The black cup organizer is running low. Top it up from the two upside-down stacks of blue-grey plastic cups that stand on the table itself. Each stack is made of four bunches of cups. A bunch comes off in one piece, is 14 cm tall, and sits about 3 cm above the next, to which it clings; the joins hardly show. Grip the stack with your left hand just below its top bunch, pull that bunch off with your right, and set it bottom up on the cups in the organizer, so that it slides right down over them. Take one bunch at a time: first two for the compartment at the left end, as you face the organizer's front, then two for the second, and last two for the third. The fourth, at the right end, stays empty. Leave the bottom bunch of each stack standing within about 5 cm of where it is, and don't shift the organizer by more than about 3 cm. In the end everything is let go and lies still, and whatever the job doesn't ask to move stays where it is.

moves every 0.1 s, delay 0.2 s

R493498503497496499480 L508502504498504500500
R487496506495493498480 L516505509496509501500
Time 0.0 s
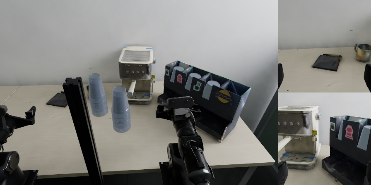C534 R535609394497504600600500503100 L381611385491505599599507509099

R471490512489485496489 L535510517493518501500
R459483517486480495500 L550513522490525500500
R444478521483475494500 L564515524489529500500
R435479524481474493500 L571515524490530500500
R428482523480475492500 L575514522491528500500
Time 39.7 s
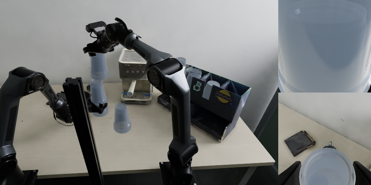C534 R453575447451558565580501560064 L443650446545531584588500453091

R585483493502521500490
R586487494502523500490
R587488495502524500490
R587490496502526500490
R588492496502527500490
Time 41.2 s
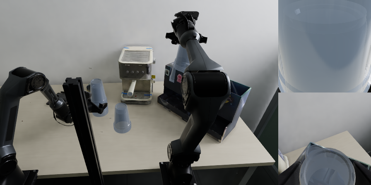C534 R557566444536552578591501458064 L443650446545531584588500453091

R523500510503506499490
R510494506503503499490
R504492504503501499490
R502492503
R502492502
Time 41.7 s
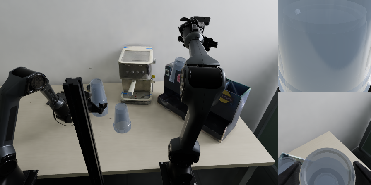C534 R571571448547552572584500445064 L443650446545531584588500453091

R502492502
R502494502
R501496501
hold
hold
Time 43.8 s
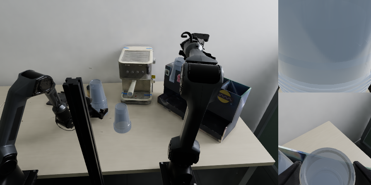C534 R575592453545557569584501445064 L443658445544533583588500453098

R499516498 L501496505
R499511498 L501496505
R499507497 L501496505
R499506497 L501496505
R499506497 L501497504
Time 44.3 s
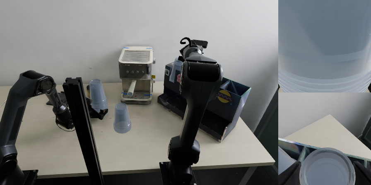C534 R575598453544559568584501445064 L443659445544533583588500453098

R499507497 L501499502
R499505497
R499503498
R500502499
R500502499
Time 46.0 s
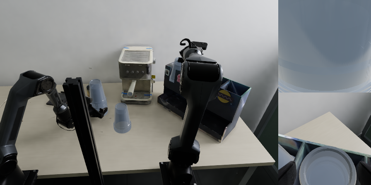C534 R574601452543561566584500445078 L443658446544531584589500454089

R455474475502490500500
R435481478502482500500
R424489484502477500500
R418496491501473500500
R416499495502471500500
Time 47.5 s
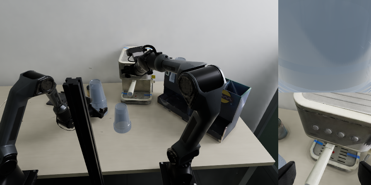C534 R492602442476563574595500531079 L443658446544531584589500454088

R412502509504479503500
R413503509504480503500
R419506509504483503500
R424509509504485503500
R448514507504490503500
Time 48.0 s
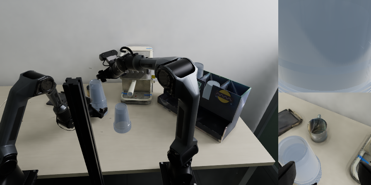C534 R458609444455562564582500558079 L443658446544531584589500454088

R470518506504494503500
R486517505503498504500
R492516504503499503500
R494509502503500503500
R495501502503499502500
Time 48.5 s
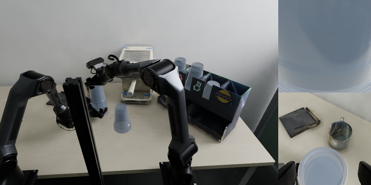C534 R443619446448561559575500566079 L443658446544531584589500454088

R494495502502499502500
R494493502502499502500
R495493502502500502500
R495493503502500502500
R495493502502500502500
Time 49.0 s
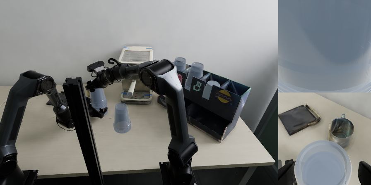C534 R443622446447561559575500566079 L443658446544531584589500454088

R495493502
R497494501
R498497501
hold
hold
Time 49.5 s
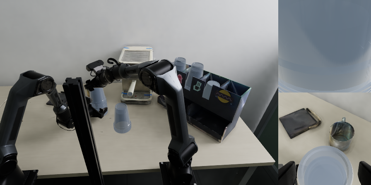C534 R442621446446559560575500566079 L443658446544531584589500454088

hold
R500500500500500500460
R500500500500500500460
R500500500500500500460
R501500500500500500460
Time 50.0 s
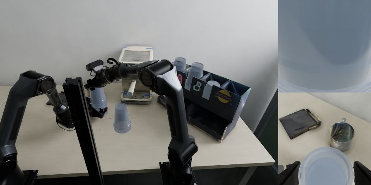C534 R442620446446559560575500566064 L443658446544531584589500454088

R502495501500500500460
R502491501500500500460
R503484501
R503477502
R505458504500501501490
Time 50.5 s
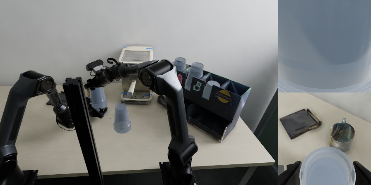C534 R442620446446559560575500567062 L443658446544531584589500454088

R506440506
R508417508503503503490 L499504500
R509397510505503505490 L498508499497499501490
R526402499505504505490 L499506499
R543424487503505502490
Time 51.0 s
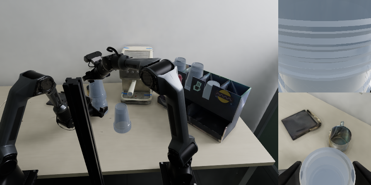C534 R442606447448562558575501566062 L443657446545530584588500453088

R561450479500507500490
R570463477500509499490
R577475478500512499490
R580483479500513499490
R582488480499515499490
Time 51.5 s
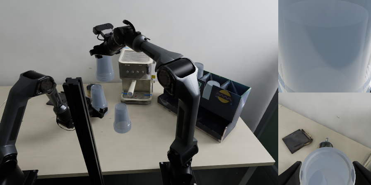C534 R460577443451557566581501559062 L443658446544531584589500454088

R583491480499516500490
R583493480500518500490
R582495481500519500490
R583496482500521500490
R583498482500522500490
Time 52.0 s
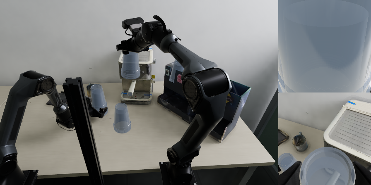C534 R493570436466555576592501540062 L443658446544531584589500454088

R583500482500524500490
R583501483500526500490
R583502484499527500490
R584502484499528500490
R583504485499529499490
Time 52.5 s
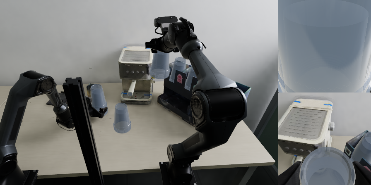C534 R528567431493553585600501508062 L443658446544531584589500454088

R582505485500529499490
R583506488500528499490
R583504490501527500490
R579504497502524500490
R576506504501521499490
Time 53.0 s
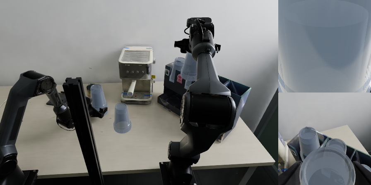C534 R562568426528552581594500467062 L443658446544531584589500454088

R558504511501515499490
R541503515502509499490
R521500511502504499490
R510499505
R504497501
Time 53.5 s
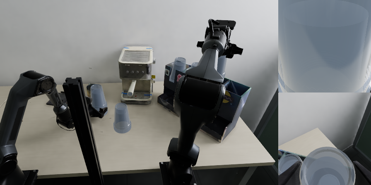C534 R587571429546552572584500446062 L443658446544531584589500454088

R503497500
R502497500
R502498500
R502498500
hold
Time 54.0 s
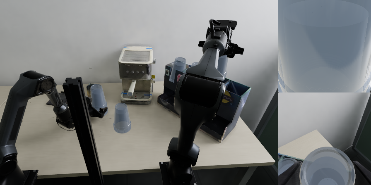C534 R588571429547551572584500446062 L443658446544531584589500454088

hold
hold
hold
R500503500 L500500500500500500514
R500505499 L500499500500500500511
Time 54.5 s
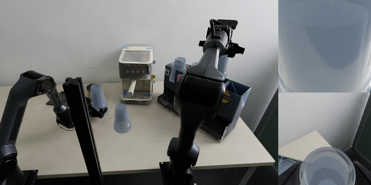C534 R588570429547551572584500445062 L443658446544531584589500454088

R499511499 L500502500499500501510
R499518498 L500504499
R497522497 L500509499498500501500
R496521496 L500514499497500502500
R501524500499500501490 L500514499497500502500
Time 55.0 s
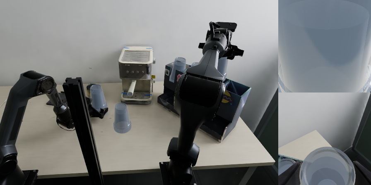C534 R589573430547551572584500445062 L443659446543532584589500454098

R505527506497500502490 L501512500
R508537509495500504490 L502509500498500501500
R509547512493500505490 L502506501
R505555509493500505490 L502502502
R502557505494499504490 L502501502
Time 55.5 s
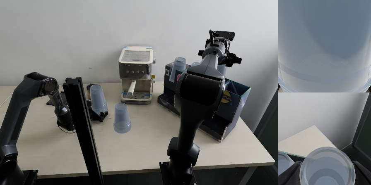C534 R591583432547553571583501445062 L442664445543536583589500454098

R500551501495499503490 L502499502
R499539499497500502490 L502499502
R498527499 L502498502
R498522499 L502498502
R498515499 L502499501
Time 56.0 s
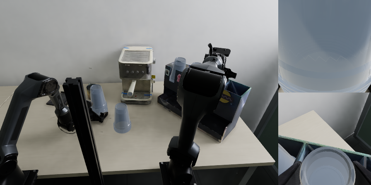C534 R592601433544560567584500445062 L442665445543536583589500454098

R498510499 L502499501
R498507498
R497507498
R497507498
R497507497
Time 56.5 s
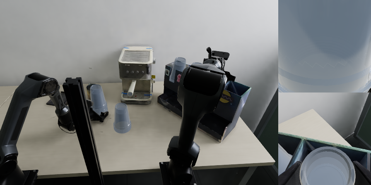C534 R592604434544559567583500445062 L443665445543536583589500454098

R498505498
R498503499
hold
hold
hold
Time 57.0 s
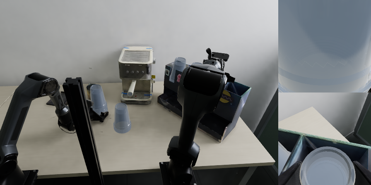C534 R592606433544560567583500445062 L443665445543536583589500454098

hold
R500500500499500500518 L500500500500501500460
R500500500499500500518 L500500500500500500460
R496492494499500501515 L500500500500500500460
R493484487 L500500500500500500460
R473476483499496500500 L500500500500500500460
R454469485501491500500
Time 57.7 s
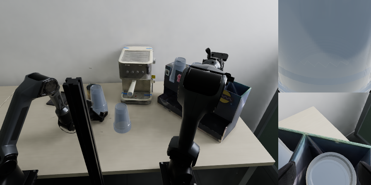C534 R591606433543561566584500445078 L443665445543536583589500454089

R433477492501483500500
R422490497500478500500
R416502501499474500500
R415506503499473500500
R415508505499472500500
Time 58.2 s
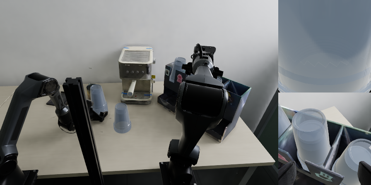C534 R569597429530560574592501462078 L443665445543536583589500454089

R415508505500472500500
R415508506501473500500
R415507508502473501500
R416509510502474501500
R417512510501474500500
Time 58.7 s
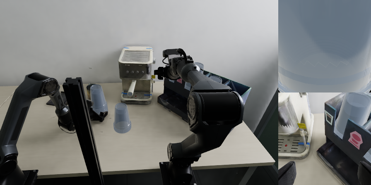C534 R533600431499561580600500501078 L443665445543536583589500454089

R416513511501476500500
R415511511501477501500
R415508513502479501500
R416507514503480502500
R416508515503482502500
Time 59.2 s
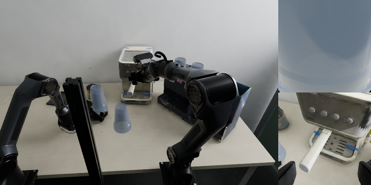C534 R499607435471561574593500536078 L443665445543536583589500454089

R416509515502483502500
R416510515502485502500
R417511515502486502500
R422514517502489502500
R427516518503490502500
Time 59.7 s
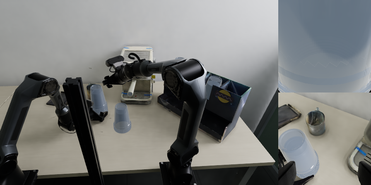C534 R465613440453561564581501558078 L443665445543536583589500454089

R450520514502494502500
R472524510502497501500
R488523506
R494521504
R497513501
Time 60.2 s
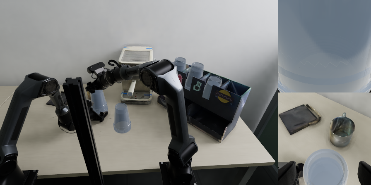C534 R443624445447560559575501566078 L443665445543536583589500454089

R498507500
R498502500
R498500499
R498500499
R498500499
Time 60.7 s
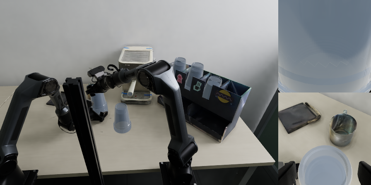C534 R443628446446559560575501566078 L443665445543536583589500454089

hold
hold
hold
hold
hold
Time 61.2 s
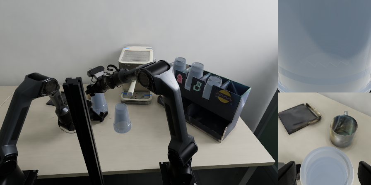C534 R442628446446559560575500567078 L443665445543536583589500454089

hold
hold
R500500500500500500460
R500500500500500500460
R500499500500500500460
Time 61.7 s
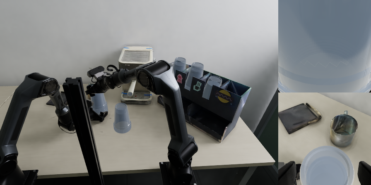C534 R442628446446559560575500567072 L443665445543536583589500454089

R500499500500500500460
R501495500500500500460
R501491501500500500460
R501484501
R502477501
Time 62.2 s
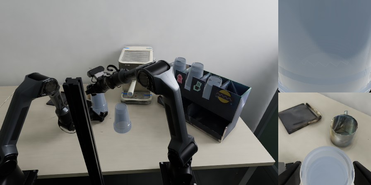C534 R442628446446559560575500567063 L443665445543536583589500454089

R503457503500501500490
R504437505
R505413507503502503490 L498501500
R505394507505502505490 L496507498
R518386497507503507490 L494516495495499502490
